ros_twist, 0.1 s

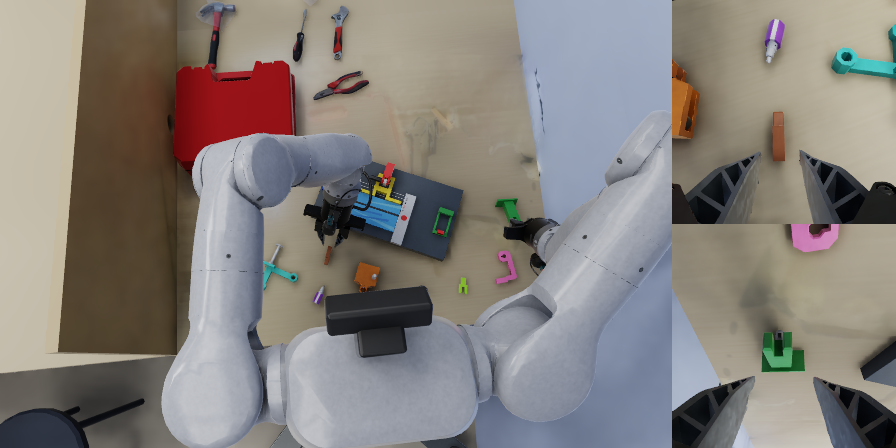R 288 -420 83, 57 -4 -82, 8 100 1, 40. L 295 34 42, -44 18 -88, 35 94 1, 27. Camera 22 50 1057, 30 -3 -95, -10 -99 0

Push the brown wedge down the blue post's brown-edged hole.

right_twist: {linear: {x: -0.012, y: -0.021, z: -0.028}, angular: {x: -0.02, y: -0.01, z: 0.03}}
right_gripper: {position: 0.040}
left_twist: {linear: {x: 0.000, y: 0.000, z: 0.000}, angular: {x: 0.00, y: 0.00, z: 0.00}}
left_gripper: {position: 0.028}
